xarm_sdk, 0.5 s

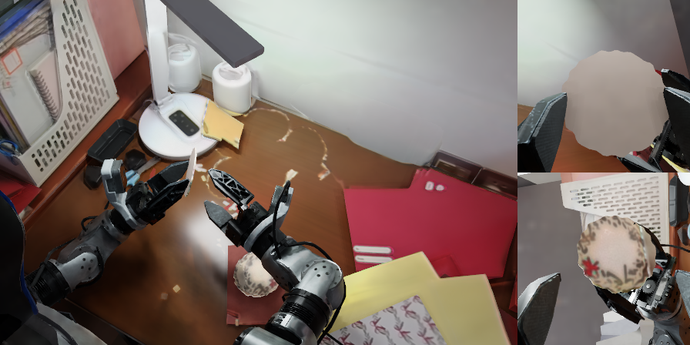R 335 9 152, 29 95 11, -11 14 -98, 82. L 341 64 150, 72 -52 45, -69 -54 48, 66. Camera 19 -239 759, 51 27 -82, 47 -88 0
right.set_servo_cartesian([335.4, 9.4, 152.0, -83.8, 8.3, -15.8])
right.set_gripper_position(843)
left.set_servo_cartesian([340.6, 63.9, 150.4, 46.9, -49.1, 89.3])
left.set_gripper_position(678)

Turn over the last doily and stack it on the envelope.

right.set_servo_cartesian([335.4, 12.1, 155.4, -79.9, 10.8, -14.2])
right.set_gripper_position(849)
left.set_servo_cartesian([342.3, 65.3, 161.0, 43.7, -48.5, 92.2])
left.set_gripper_position(554)
